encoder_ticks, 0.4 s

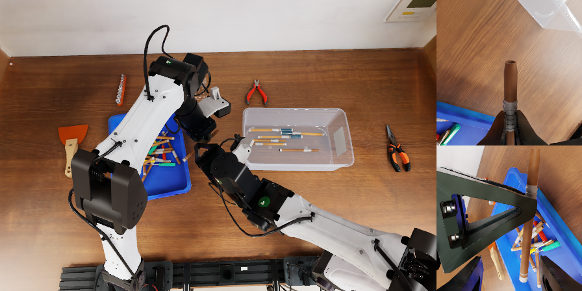R joints 52 83 44 8 14 90, 294 58 173, 70 51 -50, -32 -41 -86, 43. L joints -23 118 109 -82 19 28, 341 51 149, -18 -29 -94, -73 -60 32, 7. Camera 67 30 794, 37 -2 -93, -3 -100 1
2644,2994,2554,2137,2209,3070,43,1786,3389,3291,1110,2263,2364,7

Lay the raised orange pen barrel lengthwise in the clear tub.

2644,3032,2535,2189,2204,3053,44,1772,3382,3300,1095,2305,2358,0
